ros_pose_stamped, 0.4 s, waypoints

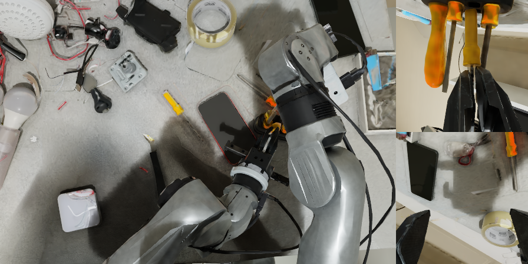R 400 -161 173, 30 -17 -94, -48 82 -30, 74. L 286 -126 109, 83 -44 -34, 42 90 -13, 3. Camera 153 5 832, 18 0 -98, 1 -100 0
right_pose: {position: {x: 0.4004, y: -0.1612, z: 0.1725}, orientation: {x: -0.268, y: 0.947, z: -0.126, w: 0.124}}
right_gripper: {position: 0.0736}
left_pose: {position: {x: 0.2856, y: -0.1257, z: 0.1093}, orientation: {x: 0.140, y: 0.807, z: -0.177, w: 0.546}}
left_gripper: {position: 0.0026}

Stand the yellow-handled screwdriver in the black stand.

right_pose: {position: {x: 0.4004, y: -0.1614, z: 0.1726}, orientation: {x: -0.267, y: 0.947, z: -0.126, w: 0.124}}
right_gripper: {position: 0.0739}
left_pose: {position: {x: 0.2861, y: -0.1260, z: 0.1017}, orientation: {x: 0.143, y: 0.807, z: -0.178, w: 0.544}}
left_gripper: {position: 0.0000}
